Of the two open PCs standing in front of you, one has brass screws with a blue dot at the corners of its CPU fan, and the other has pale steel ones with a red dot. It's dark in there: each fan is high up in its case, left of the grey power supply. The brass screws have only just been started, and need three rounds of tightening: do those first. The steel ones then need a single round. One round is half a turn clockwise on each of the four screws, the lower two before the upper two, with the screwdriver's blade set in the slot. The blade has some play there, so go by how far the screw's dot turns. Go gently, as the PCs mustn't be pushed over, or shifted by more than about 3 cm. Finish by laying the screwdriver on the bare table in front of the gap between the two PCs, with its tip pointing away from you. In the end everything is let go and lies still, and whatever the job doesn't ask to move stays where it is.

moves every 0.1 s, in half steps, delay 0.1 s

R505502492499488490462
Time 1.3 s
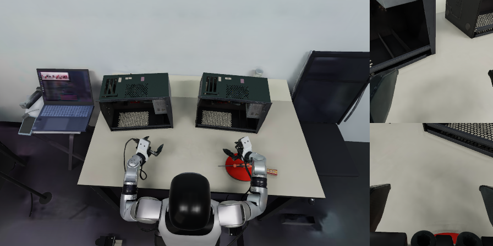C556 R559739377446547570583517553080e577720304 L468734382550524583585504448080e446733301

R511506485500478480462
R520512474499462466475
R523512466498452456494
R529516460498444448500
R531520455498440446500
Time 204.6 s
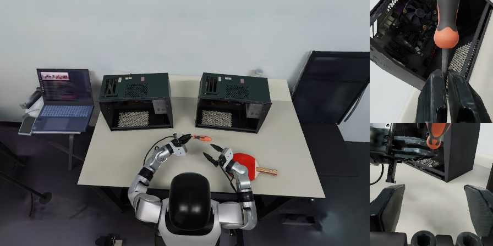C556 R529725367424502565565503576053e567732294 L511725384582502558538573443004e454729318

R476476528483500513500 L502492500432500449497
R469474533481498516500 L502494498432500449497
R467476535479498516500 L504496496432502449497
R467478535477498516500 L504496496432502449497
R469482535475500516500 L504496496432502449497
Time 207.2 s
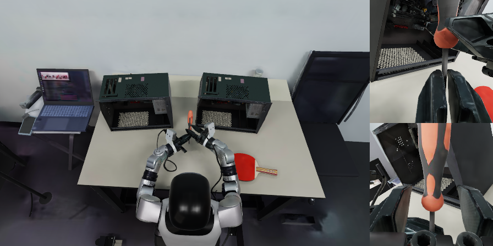C556 R508714389424503565562536570021e554726319 L511724384581500558555465424004e461733317

R502498500500500500479
R502500502500500500480
R502500500500500500480
R502500500500500500480
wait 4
L498500500500500500540
L498500500500498500540
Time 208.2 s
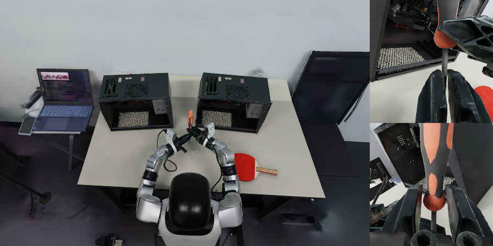C556 R508714389424503565562536570020e554726319 L512724384581500558555465424014e461733317

L498502500500498500530
L498502502500498500511
L498504502
L498506500
L498506500
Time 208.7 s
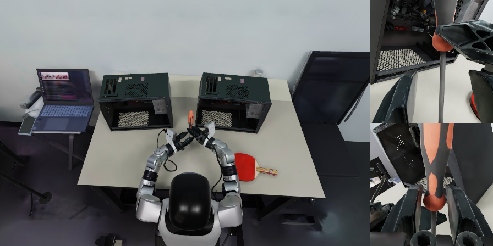C556 R508714389424503565562536570020e554726319 L511723384581499559555465424044e461733316

hold
L487502491
L474500482
L457496467
L448492458
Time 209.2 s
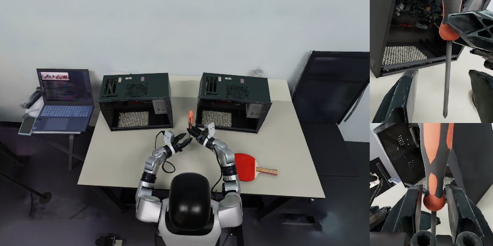C556 R508714389424503565562536570020e555726319 L507725382580501560556465425044e458734313

R500500500511500491490 L444490452
R500502498523500482490 L444488452
R500506494541500465490 L463486467511496507500
R499508492553500456490 L483486483521486514500
R497506492562500449490 L493488493536474529500
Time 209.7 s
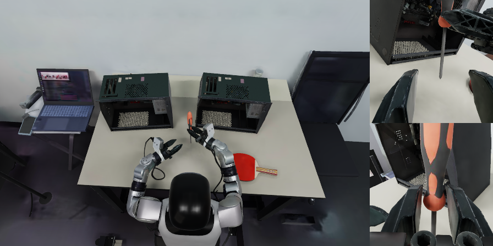C556 R508715388425503566565512575020e556726318 L497724374578500562559470425044e452735304

R497506490566498447490 L492492497545464539500
R497508490568498442490 L494490494554460546500
R499512492566500443490 L492486495558456548500
R499512492566500443490 L491486493560458551500
R499512492566500445490 L495486490560462551500
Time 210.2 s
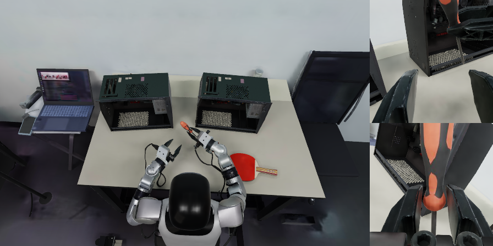C556 R508717386424502565556450566020e560726316 L494723373556496583582519446044e452737297

R499512492566500445490 L497486488563472555500
R499512490566500445490 L497490486563480559500
R501512492566500445490 L495496486559488565500
R501508492568500444490 L497498486559492565500
R502506494560500449490 L497498486557494566500
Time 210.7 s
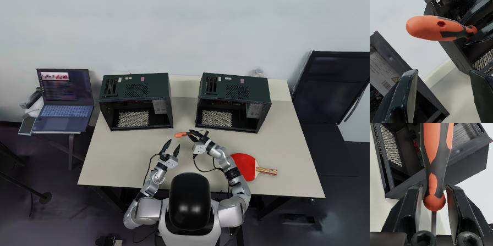C556 R508721385425502566524408530020e564724315 L493721371548479585567571480044e449735294

R500506494553500456490 L497498486555496566500
R502504496539500467490 L495496486550508570500
R500498496532498475490 L495498488544516573500
R502496500519500486490 L493498491538522575500
R502494502511500493490 L491498491534524574500
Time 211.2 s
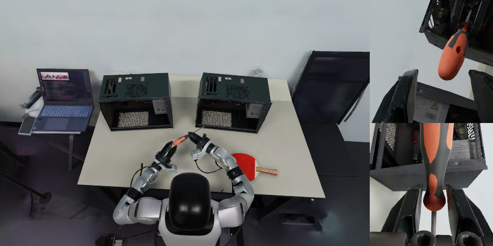C556 R508723384424503565500400503020e566722315 L492720369567480571520598509044e440727298

R504492504 L489498491527522566500
R506492504 L487500493525518558500
R506494504 L488500497518512545500
R506494504 L488500501515508535500
R504494504 L490498503508504519500
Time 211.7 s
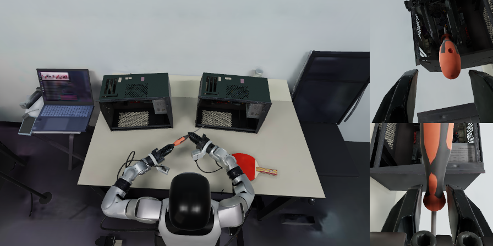C556 R508722384424502565498400501020e566722316 L491720366582500557482595526044e433717302

R504496504 L490496505505500508500
R504496504 L489496507
R504498502 L489496509
L491494507
L491494507
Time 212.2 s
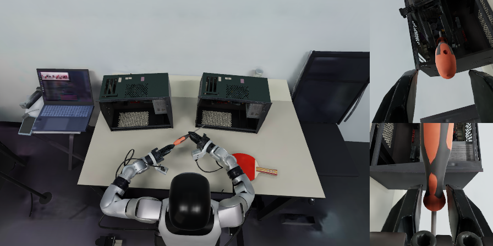C556 R509722385424501565499400501020e566722316 L491720366583502556479594528044e432715303

L493494507
L494498504
L496500502
hold
hold
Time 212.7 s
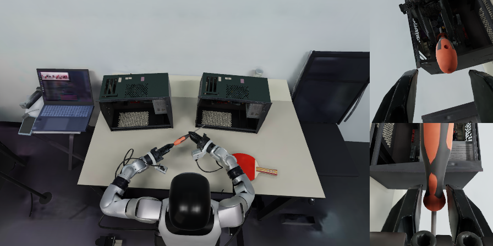C556 R509722385424501565499400501020e566722316 L490720367582502557479593528044e433716304

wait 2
L508506505496498498500
L519514511492498497500
L538514521492498497500
L544510529494500498500
L540508527
L532512522
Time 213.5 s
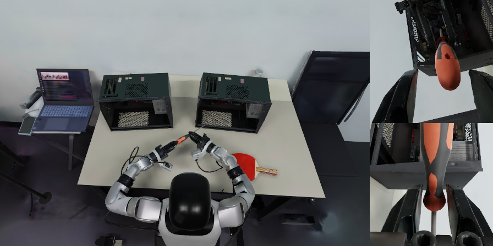C556 R509722385424501565499400501020e566722316 L496720372582501558480595526044e436719308

L530512518
L527506514
L523506512
L519504509
L517504509
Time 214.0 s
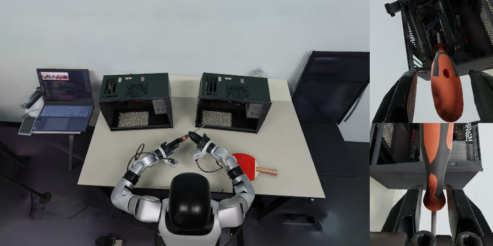C556 R509722385424501565499400501020e566722316 L501721375582502558480595525044e440721312

L519502509
L521502508
L519502507
L512502503
L508502501
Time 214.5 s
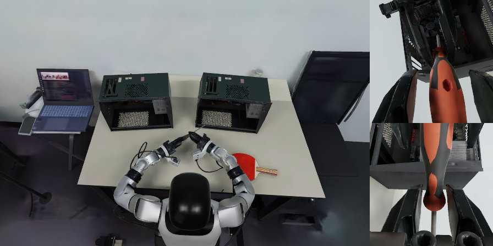C556 R509722385424502565499400501020e566722316 L503721377581503558479595524044e441722314

L508500499
L508500499
L508498497
L508498497
L506498498
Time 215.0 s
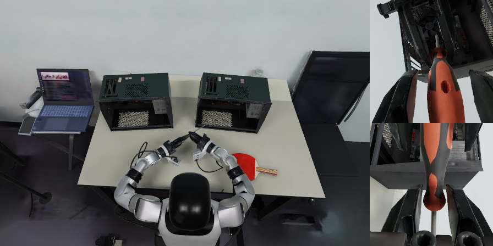C556 R509722385424501565499400501020e566722316 L504722377581503558479595524044e442722314

L506500498
L504500498
hold
hold
hold
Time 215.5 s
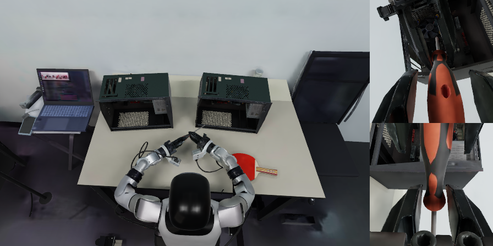C556 R509722385424501565499400501020e566722316 L504722377582503557479595525044e442722315

L500498500500500500460
L500498500500500500460
L500500500500500500470
L500500500500500498479
L498500500500500498479
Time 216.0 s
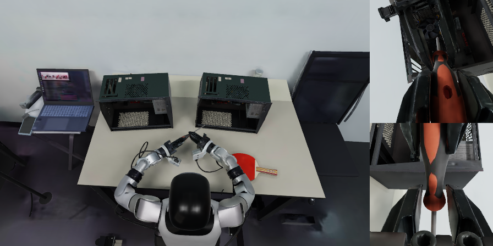C556 R509722385424502565499400501020e566722316 L504722377582503557479595525022e442722315

L498500500500500500479
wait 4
R498500500500500500525
R498500500500500500525
R500500500500500500520
hold
hold
hold
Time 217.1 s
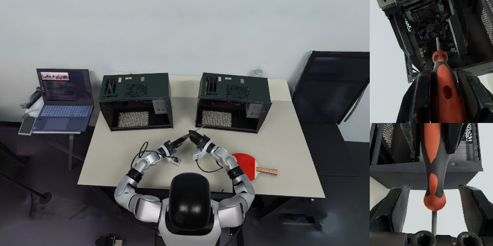C556 R509722385424501565499400501043e568722314 L504721377582503557479595525022e442722315

hold
R515500487
R532500473
R556498453498502504500
R570496442497502508500
R571500454486508523500 L492498503491496489490
R564502473477512536500 L482498505480492480490
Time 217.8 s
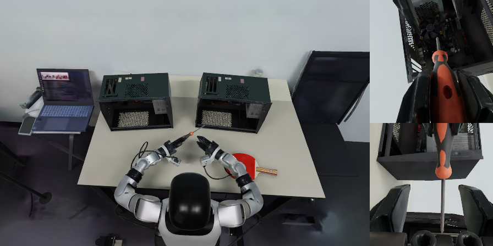C556 R522724376427502568503400506043e574722305 L504722377582503558480595524022e442722314

R563508489470518547500 L471494508467486467490
R566514493468522547500 L463488511458482457490
R568518497464524547500 L457484511452480448490
R570522498464524547500 L457482511449480444490
R568522497464522547500 L455482512449478444490
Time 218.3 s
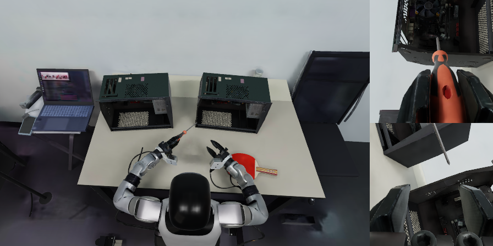C556 R535728373439497579540412527043e576724294 L495722379573500568509599490022e441725309

R570526496462522547500 L455482512449478444490
R562526497465520543500 L455484510449480442490
R556524498469518537500 L454486508449480442490
R544518496476514528500 L454488502455480437490
R534516497482512522500 L456488498461480435490
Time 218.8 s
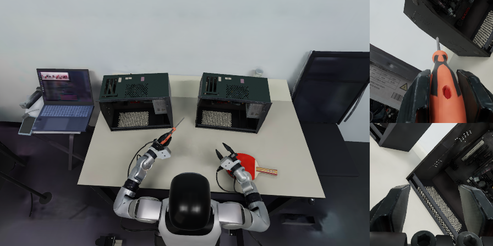C556 R547732372452500588568437537043e576725289 L484720381559501581553575461022e442728303

R520510496489506511500 L456488496464480433490
R508506497494502504500 L455488494466480432490
R502506496 L453488492466480432490
R502506496 L453490492466480432490
R502506496 L455492492466482432490
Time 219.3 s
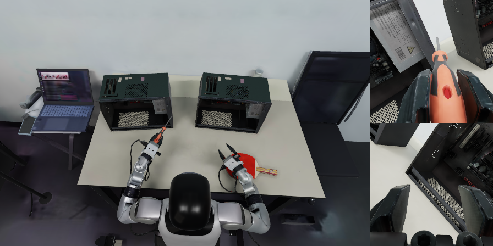C556 R549733372455501589573443537043e577725287 L473718380543497590587526459022e445732298

R502506496 L457494491466482432490
R500504498 L457494489470482432490
L457496487474482430490
L459492487480482427490
L459492487484482427490
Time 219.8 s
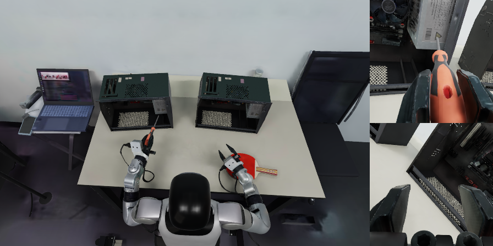C556 R549733372455502589573443538043e577725287 L461717379524499597592468477022e450736297

L461492487486482427490
L461492487486484429490
L464492499488484429490
L465494511490484429490
L469500535492486428490
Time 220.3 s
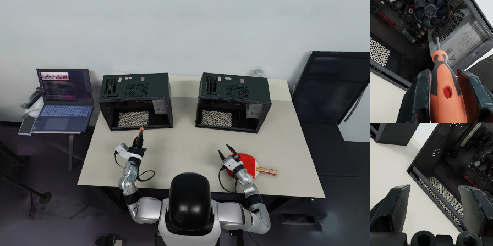C556 R549733372455502589573443538043e577725287 L450715378506499600563422495022e457738300

L470500551497486432490
L474502556497486440490
L480504552498488448490
L489504541497492462490
L497504532498496472490
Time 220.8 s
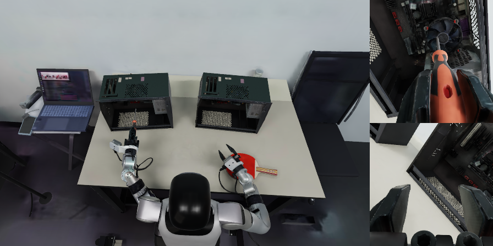C556 R549733372455502589573443538043e577725287 L442714388492500600523403502022e462737310

L508502519499500486490
L515498511502504494490
L521496506502506500490
L523494506502506502490
L523494506502506502490
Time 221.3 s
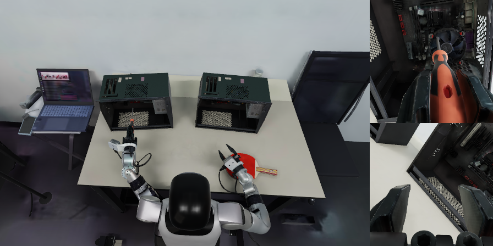C556 R549733372455502589573443538043e577725287 L440716390489502599515401504022e463736313

L523492506502506502490
L518492505502506504490
L512494503
L508494501
L504496500
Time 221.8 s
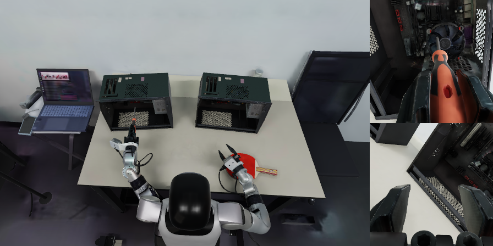C556 R549733372455502589573443538043e577725287 L442715390492501600516401503022e464736313

hold
hold
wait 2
L493506509
L487512517
L486522531
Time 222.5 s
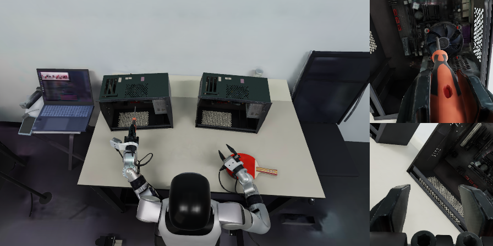C556 R549733372455502589573443538043e577725287 L442715391493500600516401501022e463736314

L489528535498500502490
L494524527
L496520524
L498512522
L498510524
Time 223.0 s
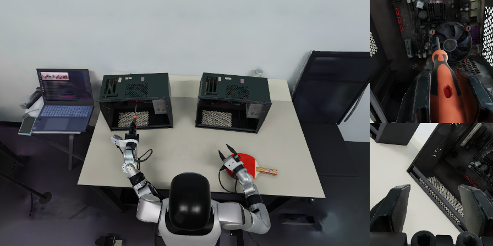C556 R549733372455502589573443538043e577725287 L442719398494500600517401501022e462734316

L498508520
L497508518498498502490
L497506516
L497504512
L495504510
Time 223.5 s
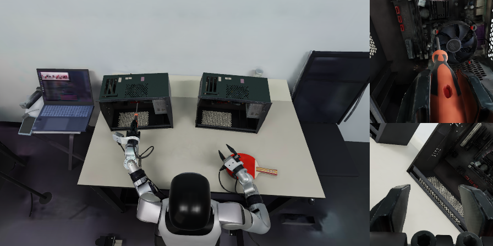C556 R549733372455502589573443538043e577725287 L442720401494501600517402502022e462732318

L495502510
L495500508
L494500504
L494500502
L494498500
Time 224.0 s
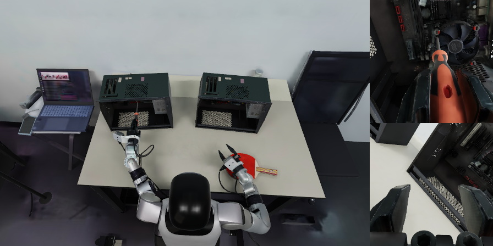C556 R549733372455502589573443538043e577725287 L442720403494501600517402502022e462732319

L496498500
L496498500
L496498500
hold
hold
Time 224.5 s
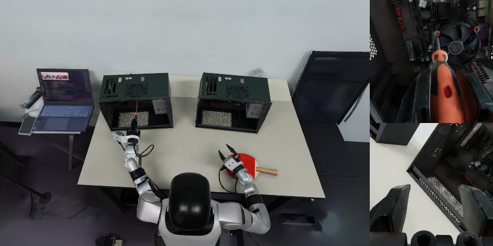C556 R549733372455502589573443538043e577725287 L442720403493501600518402502022e462732320

hold
hold
L496500502500500502490
L494502504500500504490
L496502504
L500504502
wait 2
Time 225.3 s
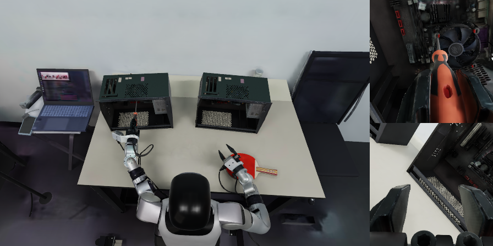C556 R549733372455502589573443538043e577725287 L441720403493501600520402502022e461731320

hold
L500502502
L498500502
hold
hold
hold
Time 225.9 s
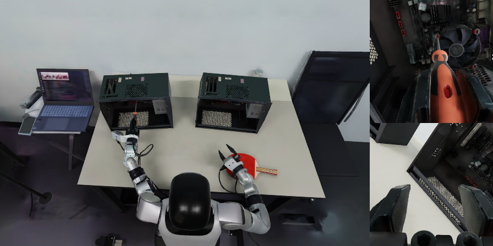C556 R549733372455502589573443538043e577725287 L441720403493501600520402502022e461731320

hold
L500500502
L500500504
L500500504
hold
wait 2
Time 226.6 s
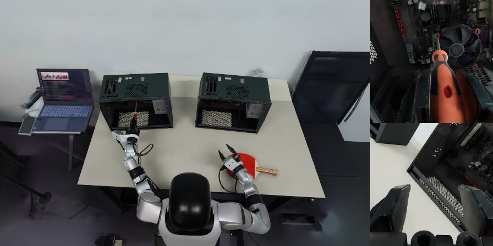C556 R549733372455502589573443538043e577725287 L441720404493501600519402502022e461731320

L500500502
L500500504
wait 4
L500500502
L498500504
hold
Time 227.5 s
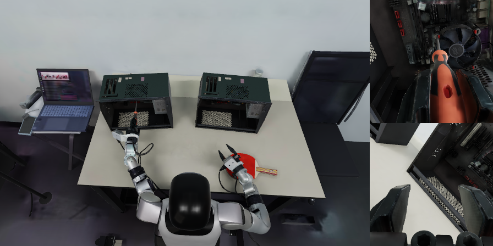C556 R549733372455502589573443538043e577725287 L441720405493501600520402502022e461730321

hold
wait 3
L500500502
L500500504
hold
hold
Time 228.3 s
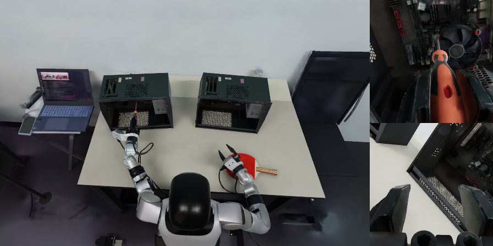C556 R549733372455502589573443538043e577725287 L441720405493501600520402502022e461730321

hold
hold
L500500502
L500500504
hold
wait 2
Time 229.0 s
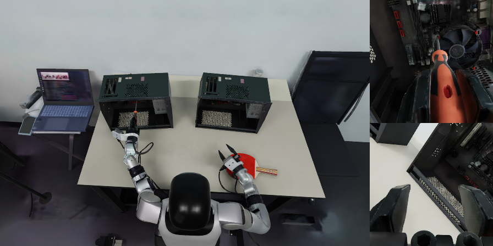C556 R549733372455502589573443538043e577725287 L441720406494501600520402502022e460730321

hold
L502498500497500514490
L502498496496500528490
L504498496496500552490
L504500498495500569490
L504500500496500579490
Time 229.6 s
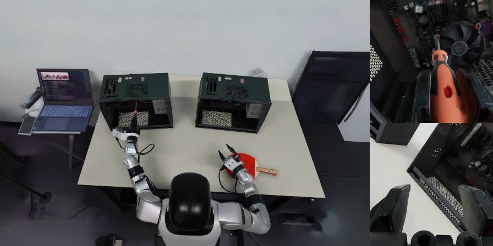C556 R549733372455502589573443538043e577725287 L441720406494501600545411504022e458730320

L504500500494500581490
L504502500494500581490
L504502500494500581490
L504502500496498581490
L504504500496498581490
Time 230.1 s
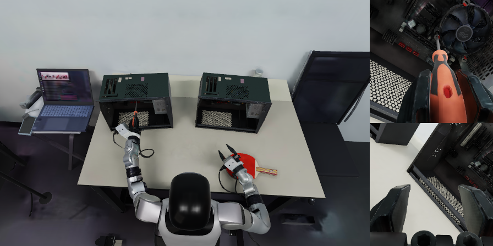C556 R549733372455502589573443538043e577725287 L442720406495501600589454505022e452728318

L504504498496498581490
L502504498496500581490
L500504498496500579490
L500504498496498579490
L498504498496498579490
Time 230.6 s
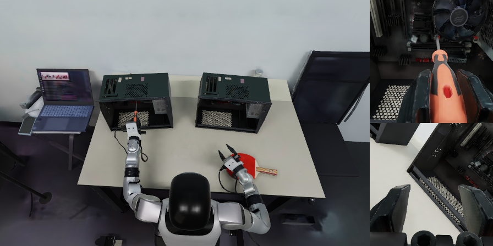C556 R549733372455502589573443538043e577725287 L443720406495501600599514504022e447726317

L498504498496498581490
L496504498496498581490
L494504498496498579490
L494504498496498579490
L494504498496498579490
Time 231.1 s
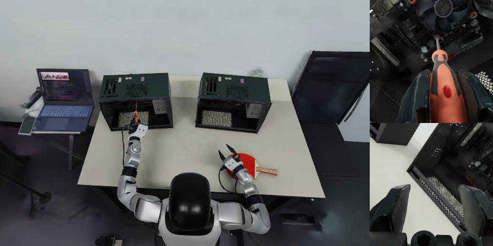C556 R549733372455502589573443538043e577725287 L444721406496503600572569501022e443722316

L494504498496500579490
L494504498498498578490
L492502499498498578490
L492502499498498578490
L490500499498498578490
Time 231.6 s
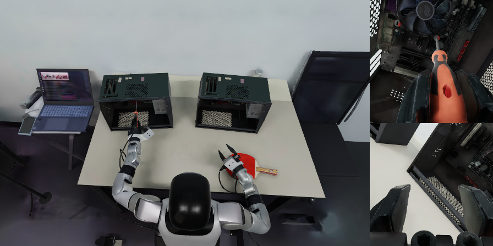C556 R549733372455502589573443538043e577725287 L444722405496503600518598497022e440717316

L490498501498498580490
L488498501498498580490
L488496501498498580490
L488494499499498564490
L490494501500498550490
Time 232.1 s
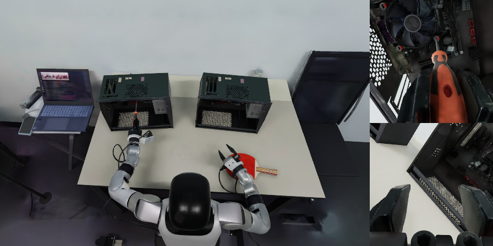C556 R549733372455502589573443538043e577725287 L443723405496505600460591494022e438713317

L492492501502498528490
L492492501503498512490
L492490501
L492488501
L490488501
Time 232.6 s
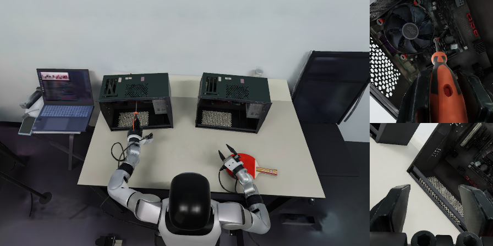C556 R549733372455502589573443538043e577725287 L444724405496505600449585494022e438712318

L490488501506496500490
L490490501506496498490
L490490501
L492490501
L494492500
L496492500
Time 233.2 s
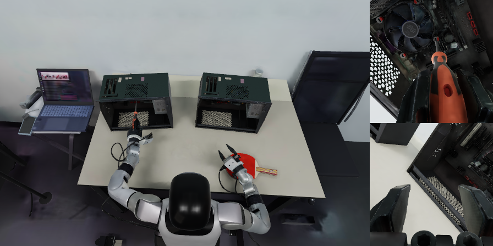C556 R549733372455502589573443538043e577725287 L443724405495504600449586494022e438713317

L496494502
L498494502
L498494500
L498494500
L500494500
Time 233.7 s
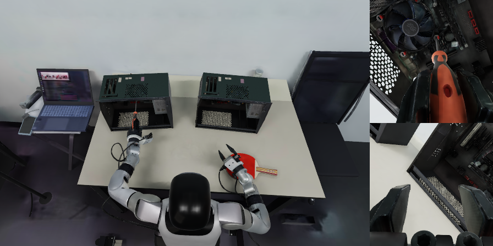C556 R549733372455502589573443538043e577725287 L443723405495503600450586494022e438713317

L500496500
hold
L502496494501502488490
L501496488502502474490
L505498486501502468490
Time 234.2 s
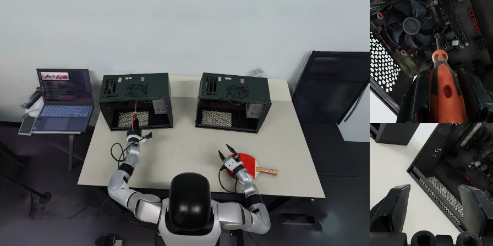C556 R549733372455502589573443538043e577725287 L442722404495502600454589495022e437713317

L507502485500502470490
L509512487497502442490
L509512489499502414490
L515508491503504389490
L525506492505506381490
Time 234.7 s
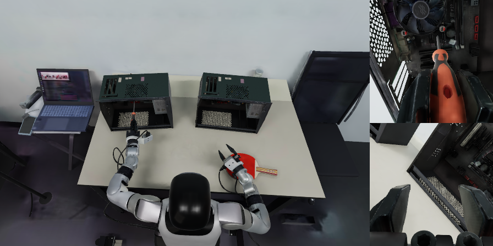C556 R549733372455502589573443538043e577725287 L442721402493502600499600498022e438717314

L530504494506506375490
L534500495508506371490
L536498495510506369490
L538496495509506367490
L528498496505506413490
